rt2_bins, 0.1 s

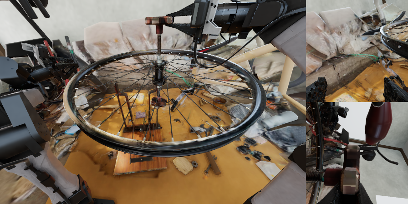R 263 -13 604, 14 99 5, -16 -3 99, 16. L 369 422 487, 77 -62 17, -57 -78 -26, 62. Camera -85 6 556, 85 9 -52, 8 -100 -4

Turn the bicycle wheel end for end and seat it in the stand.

0 128 128 128 128 128 128 255 128 127 117 120 133 128 88
